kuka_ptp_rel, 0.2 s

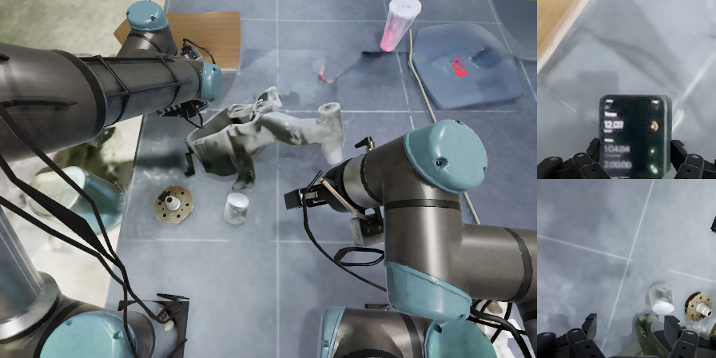R joints 87 -130 142 -111 -69 -16, 260 -69 198, 16 35 -92, -26 92 30, 76. L joints 76 -59 103 -135 -90 -138, 619 261 9, 0 0 -100, -83 -56 0, 78. Camera 73 2 748, 39 1 -92, 1 -100 -1

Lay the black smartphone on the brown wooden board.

R: GRIP(76.1)
L: PTP_REL {A1 0.04, A2 -0.92, A3 -0.39, A4 1.34, A5 0.00, A6 0.04}
L: GRIP(37.6)
